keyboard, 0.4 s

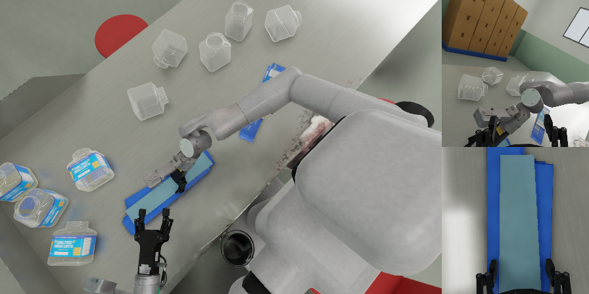R -181 924 141, -43 84 -34, -62 0 78, 69. L -168 641 19, 1 3 100, 88 -48 0, 70. Camera 959, 0 96 29, 100 0 0

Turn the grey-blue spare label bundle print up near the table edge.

R> a1 f15 x3
